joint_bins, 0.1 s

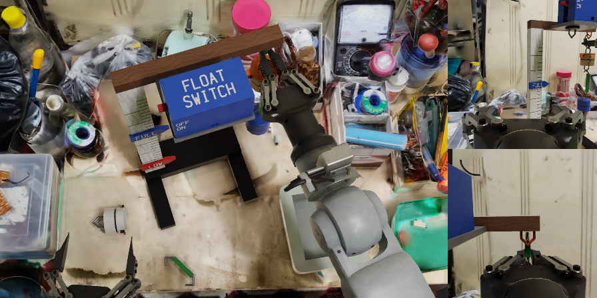R joints -61 68 11 104 21 -5 2, 597 -111 334, 94 34 1, 34 -94 -1, 9. L joints 107 -70 -13 -116 -3 -18 -20, 336 152 226, 98 -11 -14, -11 -99 1, 97. Camera 121 -30 1148, 36 -2 -93, -4 -100 0

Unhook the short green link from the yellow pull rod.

128 129 127 122 125 143 126 0 128 128 128 128 128 128 128 255
